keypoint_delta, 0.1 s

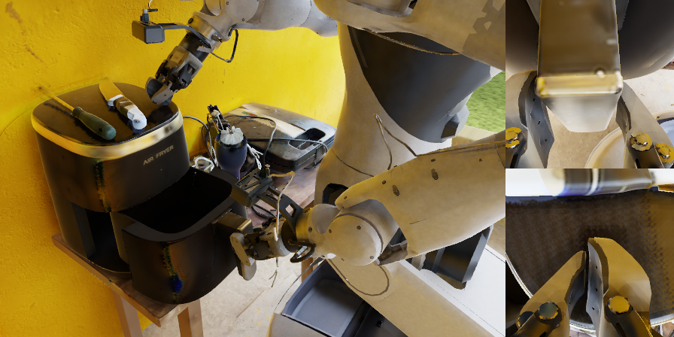R -190 301 755, -60 70 -39, -54 0 84, 0. L -14 490 557, -70 52 48, 56 0 83, 42. Camera 619, 0 52 85, 100 0 0

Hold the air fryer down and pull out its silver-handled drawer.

R501507501502504502502504502 L508500495477500466523500535
